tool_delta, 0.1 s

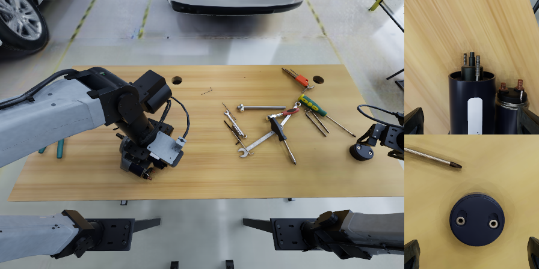R 559 474 190, 10 97 23, 89 2 -46, 91. L -125 442 160, 12 99 -7, -45 -1 -89, 79. Camera 547, 1 90 44, 100 -1 0

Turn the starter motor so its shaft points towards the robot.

R515502476498506499501 L500500500500500500499
